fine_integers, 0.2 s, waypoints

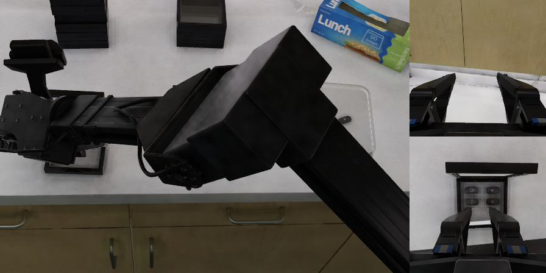R 440 59 33, 41 -18 -89, -20 -97 11, 28. L 292 313 487, 99 7 10, 7 -100 -2, 65. Camera 1 0 701, 53 -19 -83, -21 -97 9
43957,5884,3349,29073,-2533,6567,2775,29173,31254,48745,-20625,-520,-22833,6520

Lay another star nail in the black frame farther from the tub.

42663,1661,5732,28872,218,5004,2666,29178,31252,48769,-20599,-494,-22835,6520
